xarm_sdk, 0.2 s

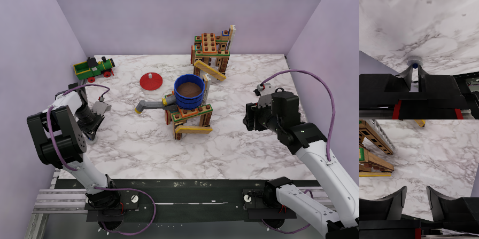R 267 -234 175, 73 19 -65, 26 -97 1, 58. L 262 432 29, -1 1 -100, -44 -90 0, 14. Camera -107 49 848, 48 -1 -88, -1 -100 0
right.set_servo_cartesian([266.5, -234.2, 175.0, 179.2, -49.2, 15.5])
right.set_gripper_position(569)
left.set_servo_cartesian([262.1, 432.2, 28.9, -180.0, 0.9, -26.3])
left.set_gripper_position(142)

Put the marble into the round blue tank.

right.set_servo_cartesian([266.6, -234.2, 175.1, 179.2, -49.2, 15.5])
right.set_gripper_position(575)
left.set_servo_cartesian([277.3, 424.4, 42.0, -179.2, -0.6, -26.9])
left.set_gripper_position(0)
